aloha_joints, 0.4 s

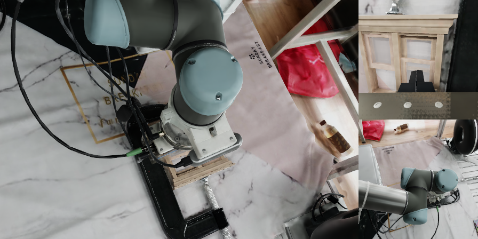R joints -16 -64 88 -110 -75 -18, 641 23 26, -1 28 -96, 3 -96 -28, 0. Camera 792 -366 765, -23 48 -84, 39 84 38
[-0.276, -1.122, 1.535, -1.913, -1.305, -0.317, 0.00]

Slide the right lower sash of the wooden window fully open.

[-0.257, -1.037, 1.410, -1.871, -1.305, -0.299, 0.00]
